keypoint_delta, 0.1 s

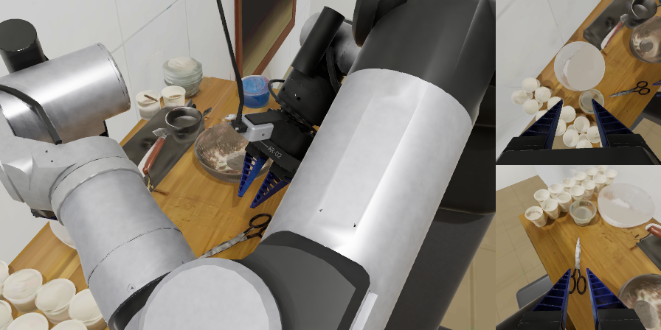R 2 546 555, -52 75 -40, -61 0 79, 32. L -216 475 454, -17 88 44, 93 0 36, 61. Camera 636, 0 65 76, 100 0 0

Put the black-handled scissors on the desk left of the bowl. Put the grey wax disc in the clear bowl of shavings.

R500493502503501496498501503 L500500500496500498504500502
